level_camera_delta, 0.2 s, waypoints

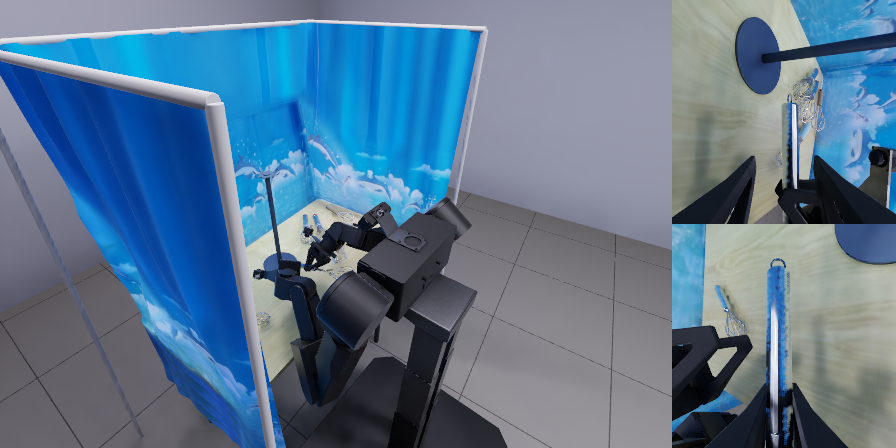R -94 757 840, -64 71 -28, 39 62 68, 17. L -150 744 818, -3 45 89, 11 -88 45, 45. Base. Camera 871, 0 56 83, 100 0 0

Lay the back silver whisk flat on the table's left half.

R500500500500500500483 L500500500500500500501 B491499500
